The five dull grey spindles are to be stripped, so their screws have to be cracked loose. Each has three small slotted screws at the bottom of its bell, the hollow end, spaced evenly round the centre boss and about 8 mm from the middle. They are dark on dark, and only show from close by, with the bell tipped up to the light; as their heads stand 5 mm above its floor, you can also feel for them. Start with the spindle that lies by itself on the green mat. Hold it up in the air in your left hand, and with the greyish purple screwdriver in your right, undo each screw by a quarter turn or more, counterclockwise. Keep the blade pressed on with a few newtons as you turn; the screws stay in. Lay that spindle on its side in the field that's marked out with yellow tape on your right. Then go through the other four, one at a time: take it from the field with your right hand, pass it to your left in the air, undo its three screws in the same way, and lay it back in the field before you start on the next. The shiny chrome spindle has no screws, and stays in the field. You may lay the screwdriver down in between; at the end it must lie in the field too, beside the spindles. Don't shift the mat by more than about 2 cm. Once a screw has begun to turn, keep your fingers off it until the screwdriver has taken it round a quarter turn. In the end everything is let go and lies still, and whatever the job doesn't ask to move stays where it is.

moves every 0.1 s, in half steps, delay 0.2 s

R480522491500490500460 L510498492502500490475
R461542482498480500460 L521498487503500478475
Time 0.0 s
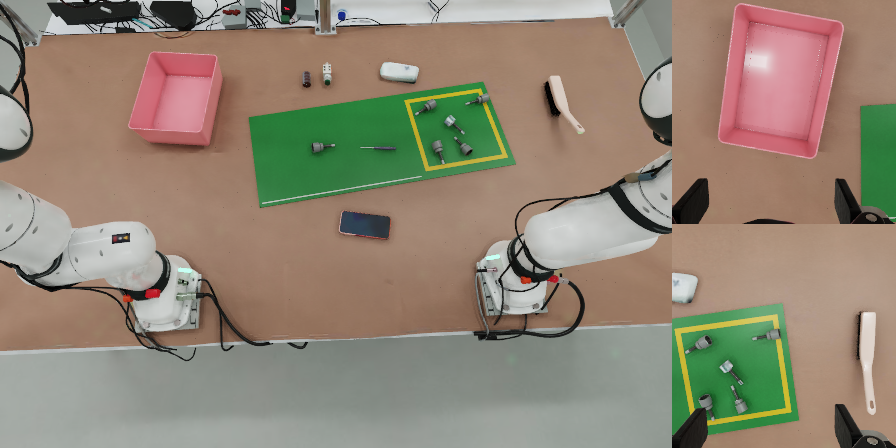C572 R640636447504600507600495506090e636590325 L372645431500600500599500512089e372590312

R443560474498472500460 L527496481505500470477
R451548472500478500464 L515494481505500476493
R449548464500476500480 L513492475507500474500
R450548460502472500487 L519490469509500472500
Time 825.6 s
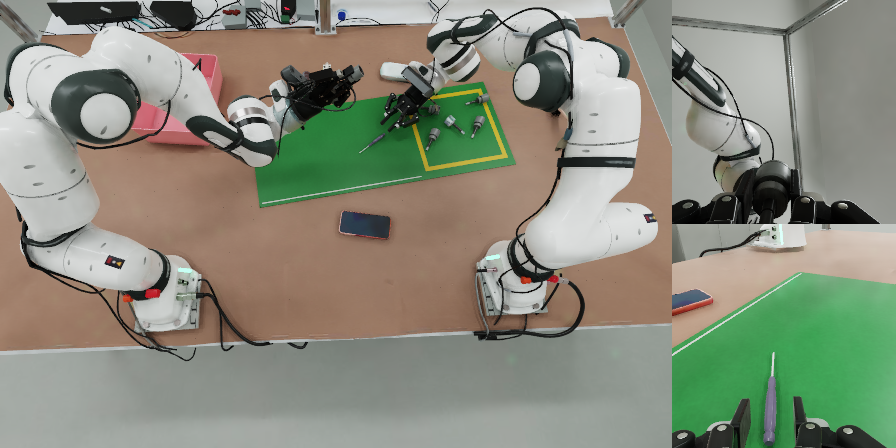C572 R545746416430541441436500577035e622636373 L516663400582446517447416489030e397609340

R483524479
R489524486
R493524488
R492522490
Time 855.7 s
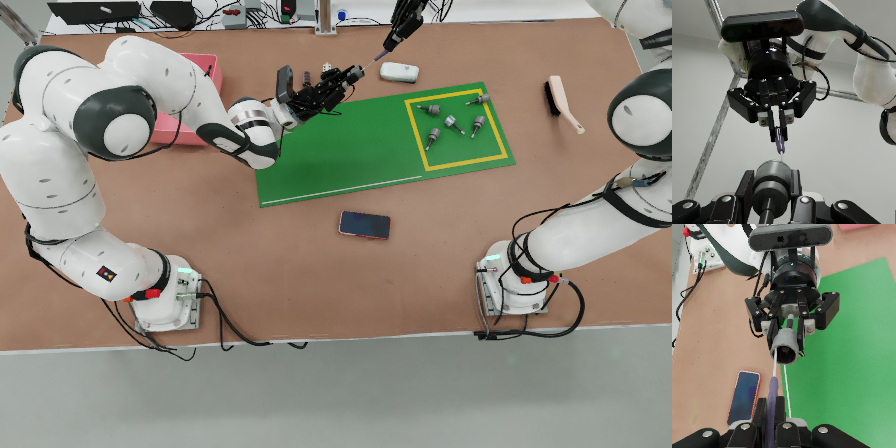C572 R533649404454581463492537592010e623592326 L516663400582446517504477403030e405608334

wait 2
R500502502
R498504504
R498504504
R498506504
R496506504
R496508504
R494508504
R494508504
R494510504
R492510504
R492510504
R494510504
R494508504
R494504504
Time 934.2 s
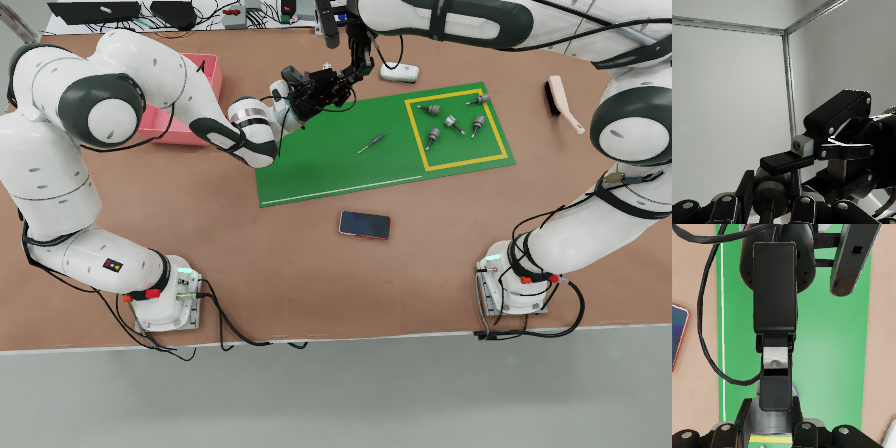C572 R516665400497600499478501598030e613595327 L516663400582445517446416490029e400609338

L500500498500500500535
L500500500500500500525
L500500500500500500513
hold
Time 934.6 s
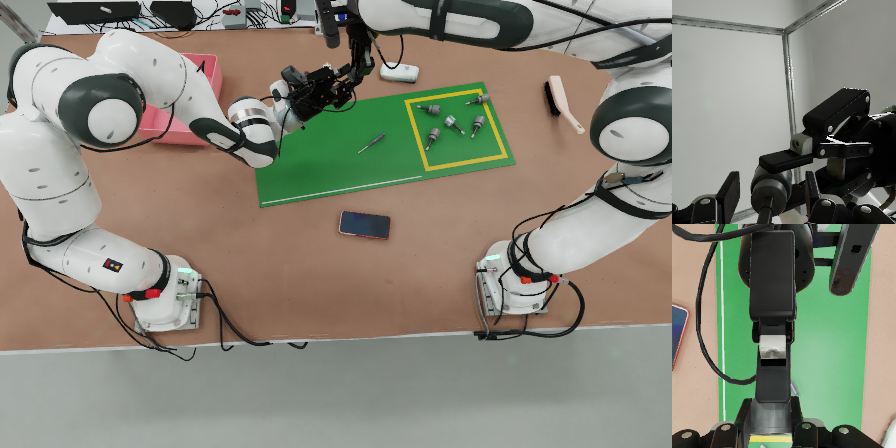C572 R516665400497600499478501598030e613595327 L516663400582445517446416490057e400609338

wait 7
R524482505
R550466510500502502490
R571450515
R566456511
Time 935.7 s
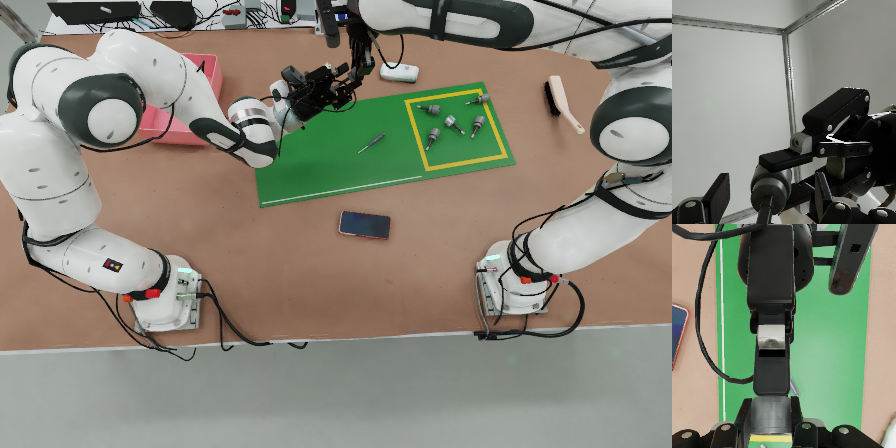C572 R517665400497600499479501598030e613594327 L516663400582445517446416490064e400609338

R572458503
R574464499498500504490
R584466500
R566476497
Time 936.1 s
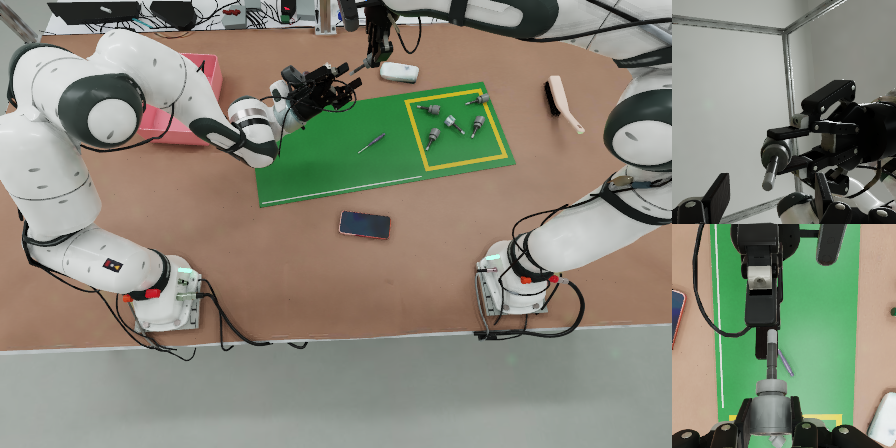C572 R527658404497600500480499598030e617592323 L516663400582445517446416490064e400609338

R568498495496500506490
R570520491496500508490
R580536491496498510490
R562532495498498510490
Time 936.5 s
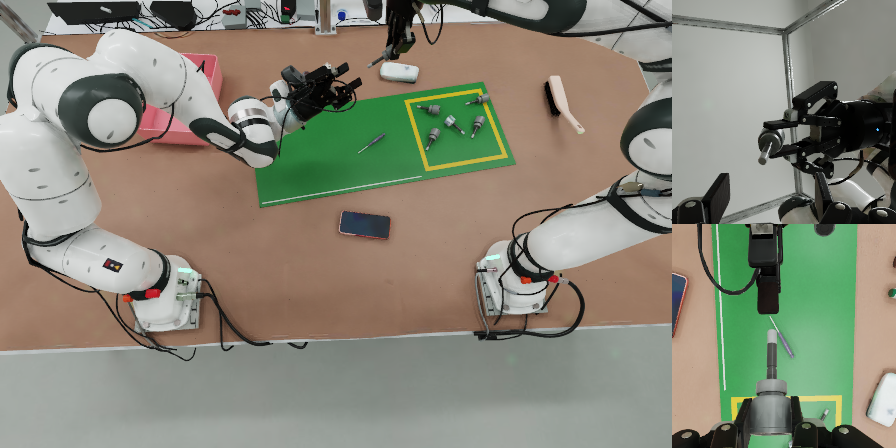C572 R539655405497600499481500598030e622589318 L516663400582445517446416490064e400609338

R566534493499498512490
R566536491499498512490
R572544491499498514490
R558534492499500512490
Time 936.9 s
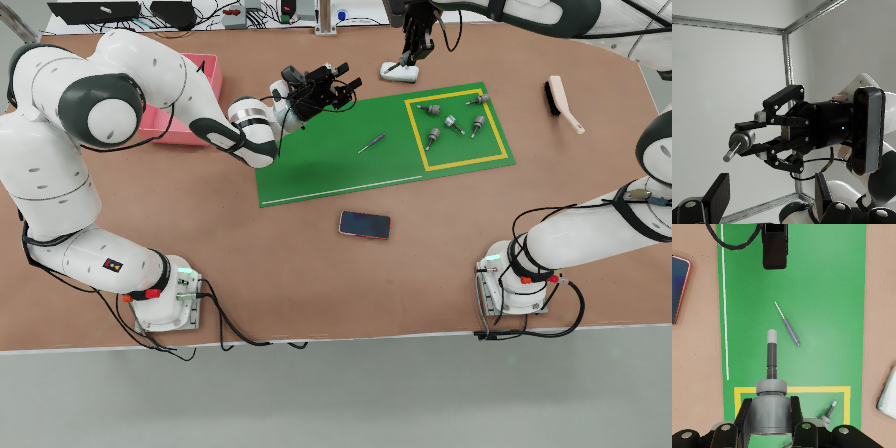C572 R548660406495600498481501598030e625588313 L516663400582445517446416490064e400609338

R560536493499500512490
R562536493499500512490
R570542495501498514490
R556532494501500512490
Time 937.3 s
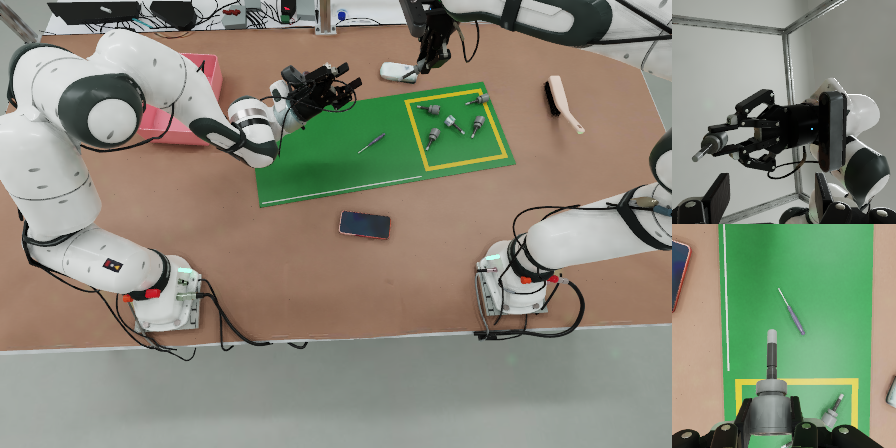C572 R559666406493600497481502598030e628587307 L516663400582445517446416490064e400609338

R560532495501500512490
R560534493501500512490
R568538495501498514490
R554530496501498512490
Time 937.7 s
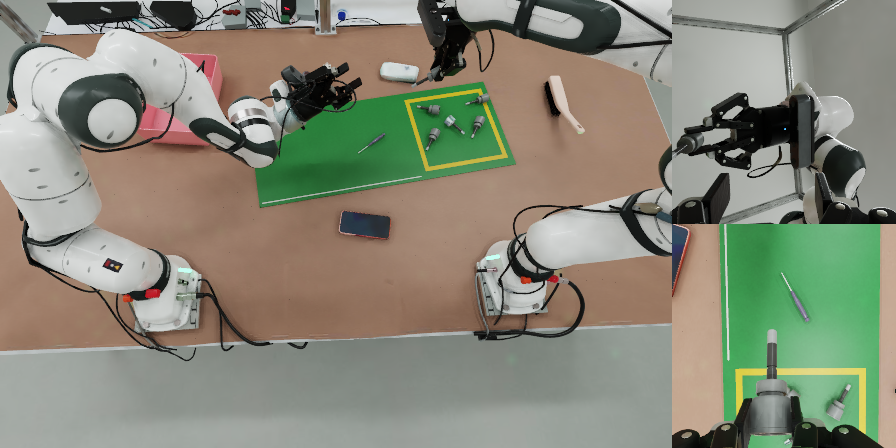C572 R569673406490599496481502598030e630586303 L516663400582445517446416490064e400609338

R556532496501500514490
R558532496501500514490
R566538497501500514490
R552528496501500512490
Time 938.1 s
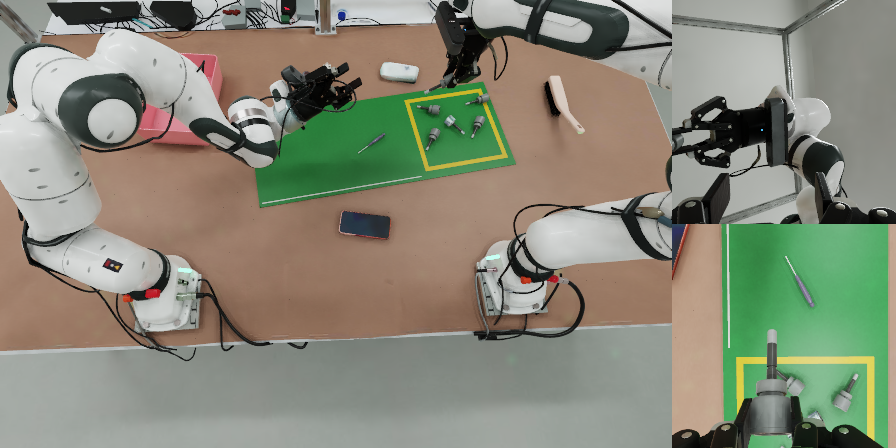C572 R580680406487599495480502598030e632586301 L516663400582445517446416490064e400609338

R554530498503500512490
R556532498503500512490
R566536499503500514490
R552528498503500512490
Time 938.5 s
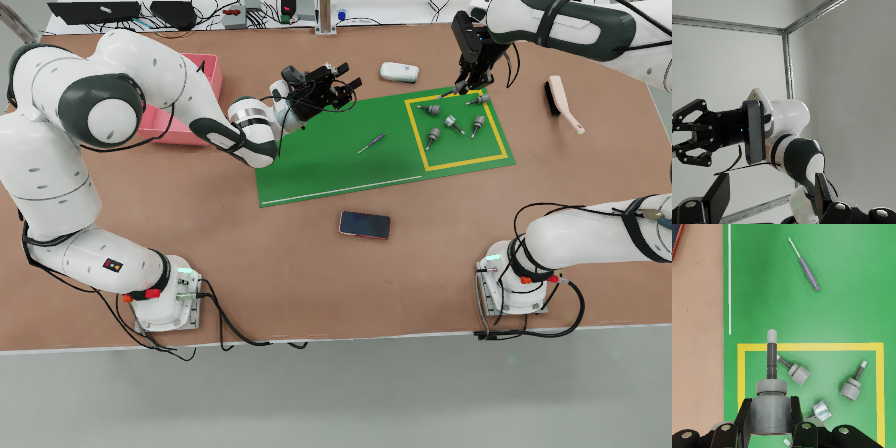C572 R590686406484599494480503598030e634586299 L516663400582445517446416490064e400609338

R554528498503500512490
R556530500503500512490
R564536501503500514490
R550526500503500512490
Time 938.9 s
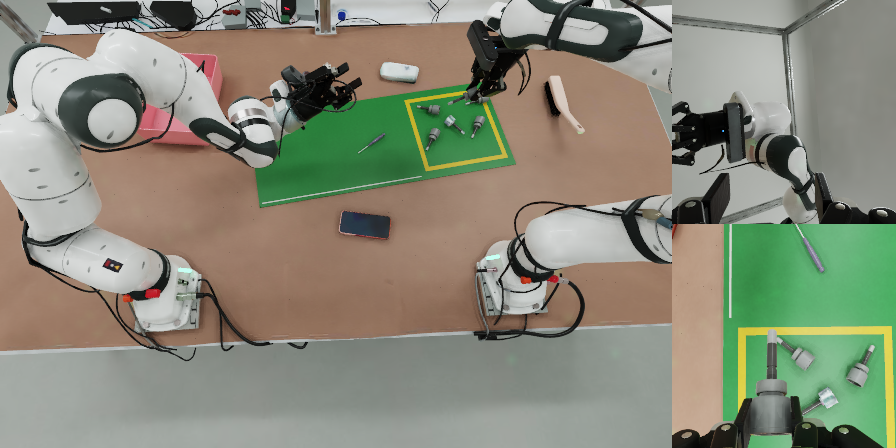C572 R599691406481598494480503598030e635586299 L516663400582445517446416490064e400609338

R554530502503500512490
R556532504503500512490
R564540507501500512490
R550532508501500512490
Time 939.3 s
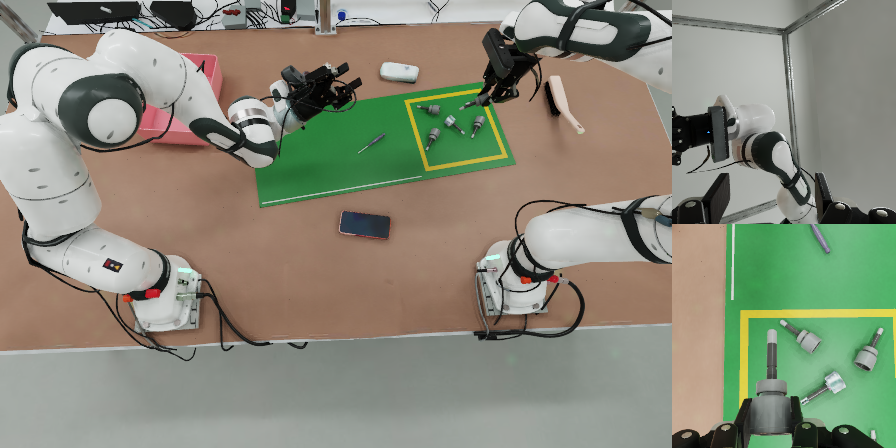C572 R610697405478597493480502598030e636585300 L516663400582445517446416490064e400609338

R552538510501502512490
R555542514501500512490
R565550515501500512490
R551540514502500510490
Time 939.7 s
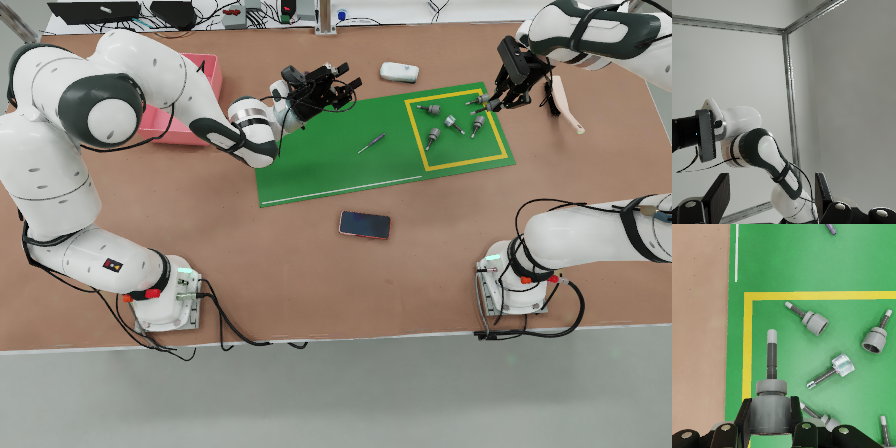C572 R619702405475596493480502598030e637586301 L516663400582445517446416490064e400609338

R551546516502502510490
R549552516502502510490
R557560516501502512490
R545550514502500510490
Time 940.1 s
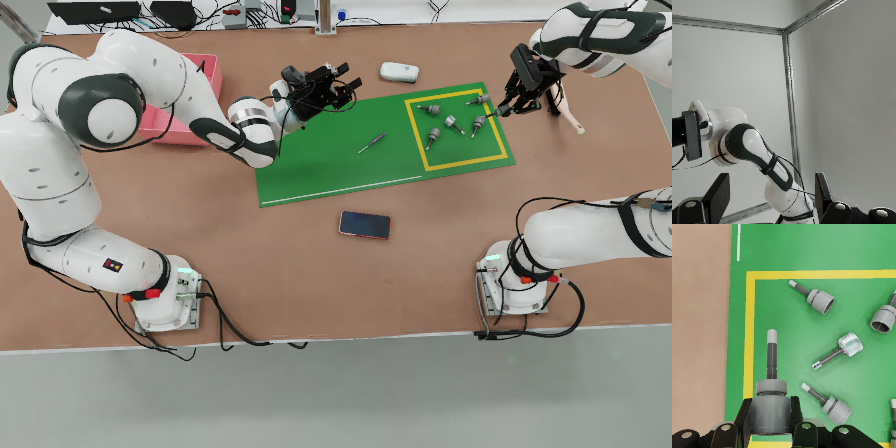C572 R629708405472596492480502598030e639586306 L516663400582445517446416490064e400609338

R537562514501500512490
R527574515501498512490
R525582517501498512490
R521572517502498510490
